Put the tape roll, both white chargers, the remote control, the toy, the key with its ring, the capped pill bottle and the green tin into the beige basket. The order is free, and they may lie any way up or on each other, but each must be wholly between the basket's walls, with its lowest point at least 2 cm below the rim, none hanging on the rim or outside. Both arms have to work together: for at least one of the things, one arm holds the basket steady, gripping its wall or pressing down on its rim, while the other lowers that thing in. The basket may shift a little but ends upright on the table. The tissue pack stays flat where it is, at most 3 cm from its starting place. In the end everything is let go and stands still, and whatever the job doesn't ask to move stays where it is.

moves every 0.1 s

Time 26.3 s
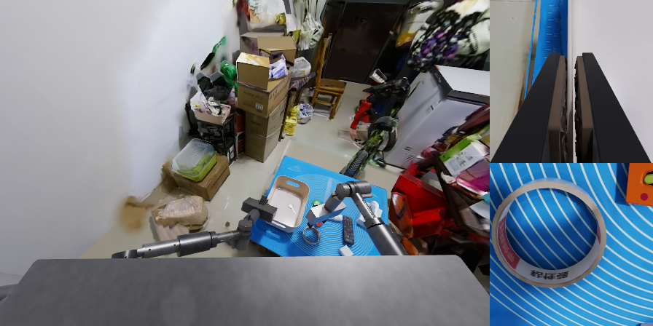C547 R590705332500600500595500532067e613625244 L532702363538564567589494455002e427619275 E500548

R516526491500500500471
R520536489500500500473
R515537492500501500480
R506535497500501500488
R502524499
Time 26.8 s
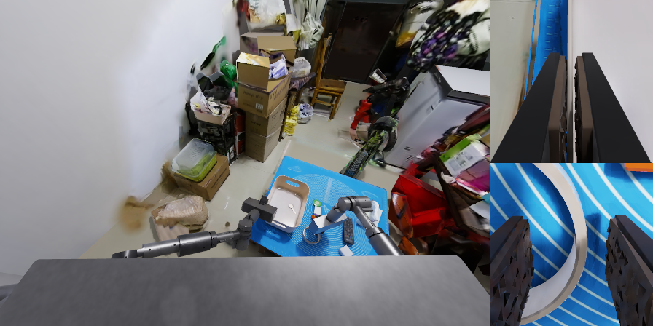C547 R597723327500600499595500531028e614625241 L532702363538564567589494455002e427619275 E500548

R500515500
R499508500500500500472
R500503500500499500472
R500501500500499500492
R500501500500500500494
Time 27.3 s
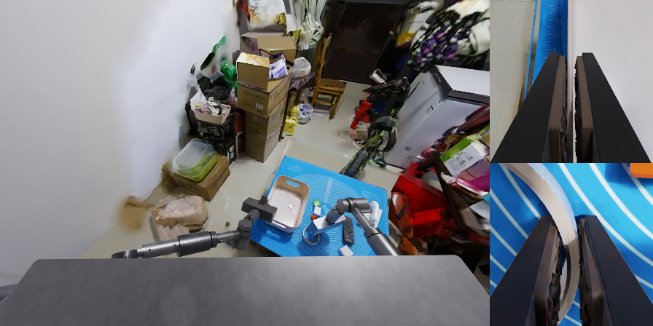C547 R598725328500600500595500531006e614625242 L532702363538564567589494455002e427619275 E500548

R500501500500500500494
R500500500500500500494
R500491500
R500482500
R500464500500498500494
R500448500500495500494
R493444506501490500494
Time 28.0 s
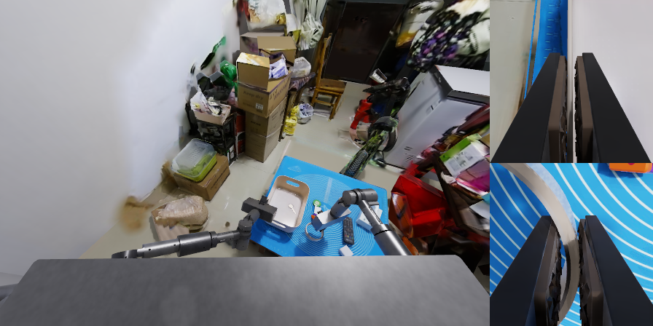C547 R596707328500600499593501537006e616625242 L532702363538564567589494455002e427619275 E500548

R485444511500486500494
R471459520500479500494
R459472530501473500494
R453486535501473500494
R450498537500473500494
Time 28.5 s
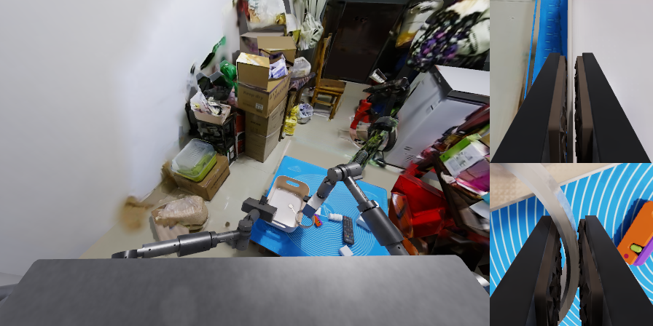C547 R578691341500600500568501573006e616625259 L532702363538564567589494456002e427619275 E500548

R455502534500476500494
R460502530501479500494
R472502520501486500494
R484502511500492500494
R492501505500496500494
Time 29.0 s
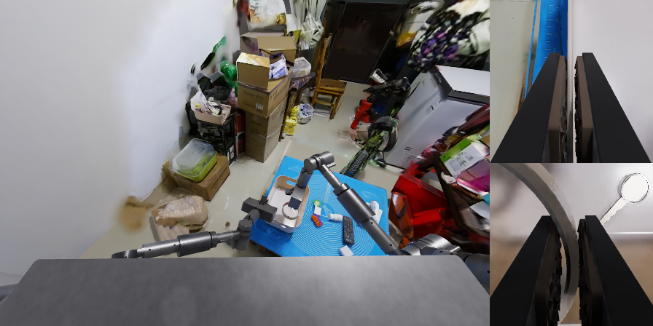C547 R563692353500600500545500589006e610623275 L532702363538564567589494455002e427619275 E500548

R498500501
hold
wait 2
R500512500
R500523500
R500542500
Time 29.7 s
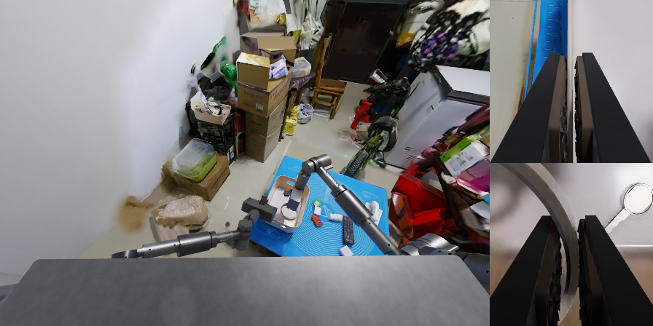C547 R562696353500600501544500590006e609623275 L532702363538564567589494455002e427619275 E500548

R500558500
R500552499
R499541499
R499528500
R499518500
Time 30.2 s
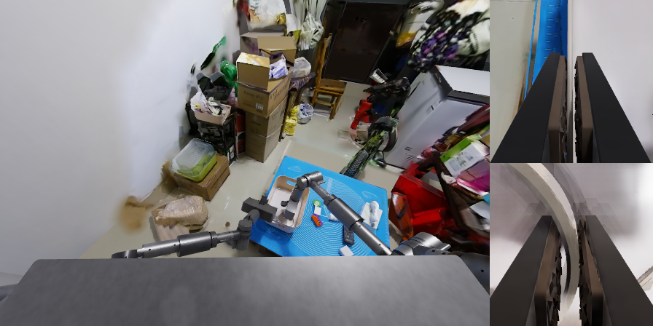C547 R563722353500600500544500590006e606623276 L532702363538564567589494455002e427619275 E500548

R500510500500500500514
R500503500500500500512
R499501500500500500505
hold
hold
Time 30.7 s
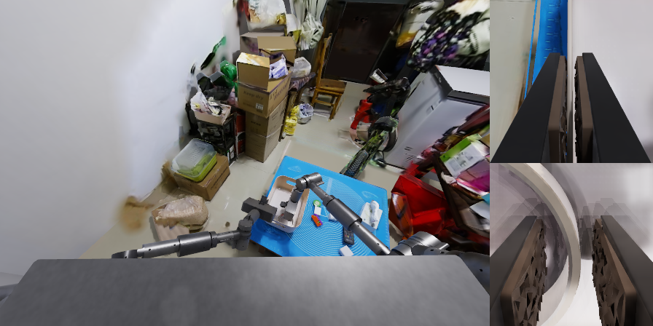C547 R562723353500600500544500590017e606623276 L532702363538564567589494455002e427619275 E500548

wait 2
R500491500
R501482500
R502465499
R502450498
R513449491501503501517
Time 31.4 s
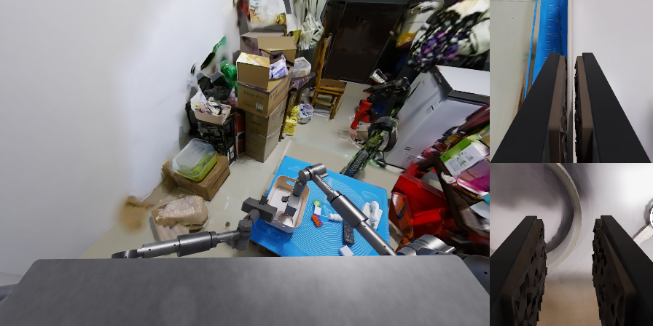C547 R562705352499600501544500590024e609624272 L532702363538564567589493455002e427619275 E500548

R522451483501505503517
R533464473502508505518
R541476467504511506514
R545493463504514506511
R547507461504515506508
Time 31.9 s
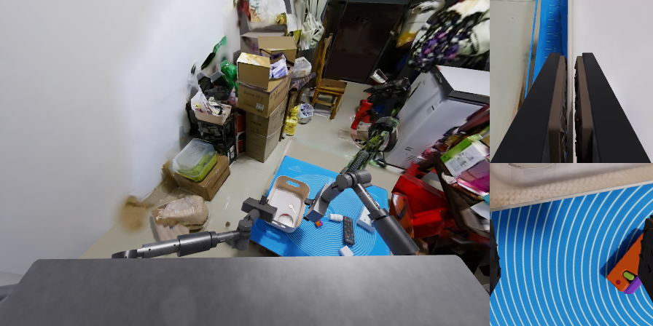C547 R579691339491599507559500581054e622624250 L532702363538564567589493455002e427619275 E500548

R547514460505514506507
R547517461505515506506
R547518461505515506507
R546517462506515506506
R546517461506515505507
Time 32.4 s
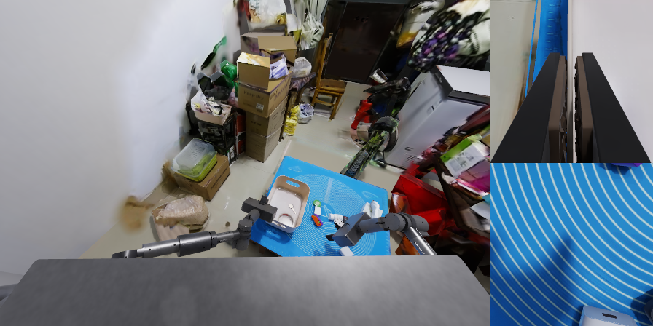C547 R604699319483596522579500561067e629613213 L532702363538564567589493455002e427619275 E500548

R546517461506515504505
R540515465506513504505
R535513470505511503500
R524509479503508502500
R514505487502505502500
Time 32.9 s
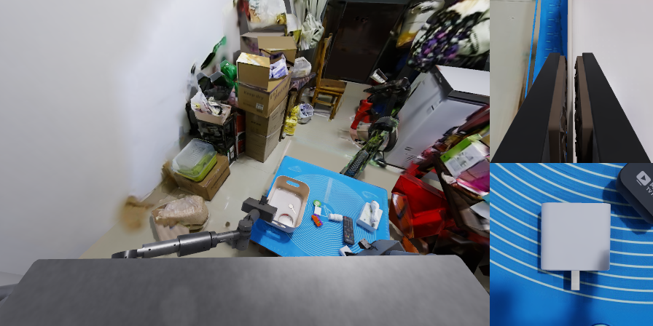C547 R625706303483592536591500542076e627600193 L532702363538564567589494455002e427619275 E500548

R507502495
R502502498
R500501500
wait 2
R502511496
R504521492
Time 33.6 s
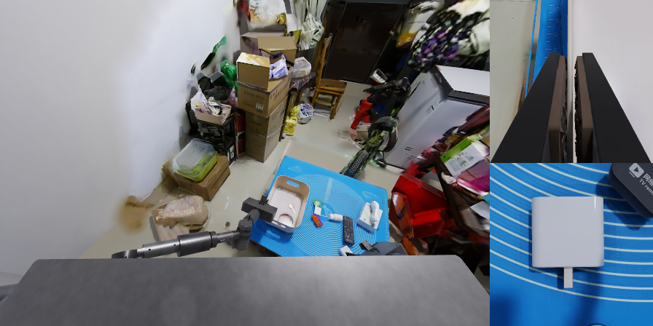C547 R626708302483591538591500541076e627599192 L532702363538564567589494455002e427619275 E500548

R501532497
R499541503
R496530506500500500496
R496517507
R498509505500500500460
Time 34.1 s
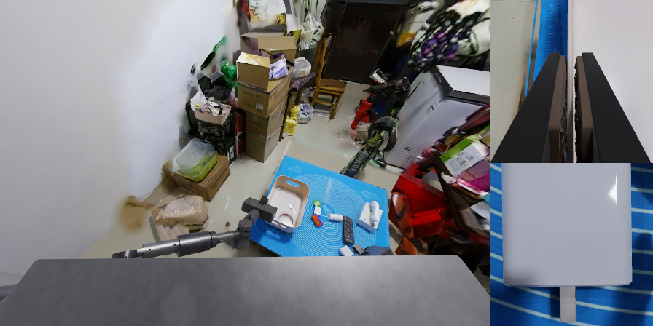C547 R626723303483591537591500541062e627605198 L532702363538564567589494455002e427619275 E500548

R499504502500500500460
R500501501500500500460
R500500501500500500460
R500501500500500500460
R500501500500500500460
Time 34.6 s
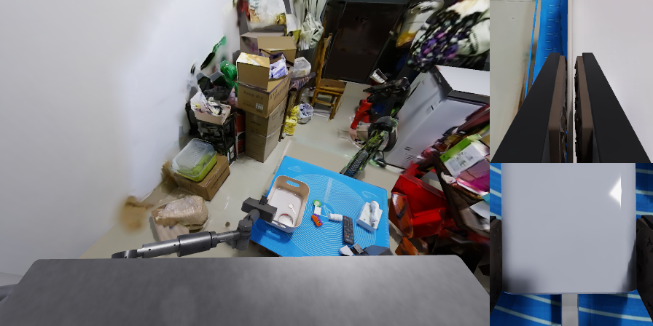C547 R626724303483591537591500541047e626605199 L532702363538564567589494455002e427619275 E500548

R500492501
R500483500
R488475513500497500490
R476470526500493500490
R468472535501490500490
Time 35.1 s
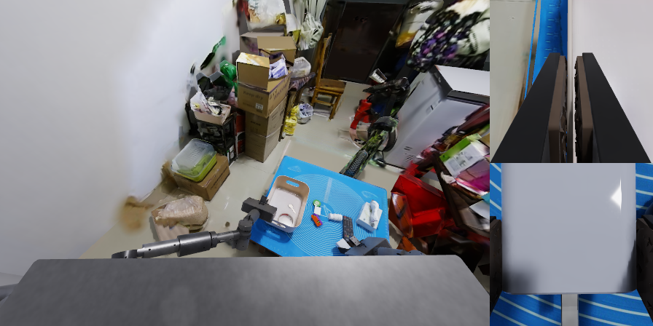C547 R618713310480591535588501547047e627606201 L532702363538564567589494456002e427619275 E500548

R464474540501490499490
R463475540500490499490
R463475540500489500490
R463475541501489500490
R463475541501489500490
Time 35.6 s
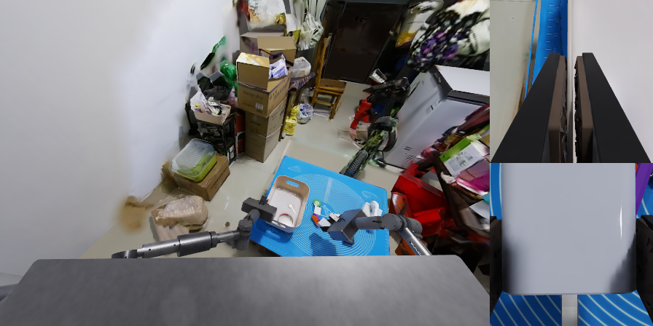C547 R598700331474591531577501563047e629615219 L532702363538564567589494456002e427619275 E500548

R463475541500489500490
R462474542500490500490
R461479543501490500490
R460484544501489500490
R460492544500489500490
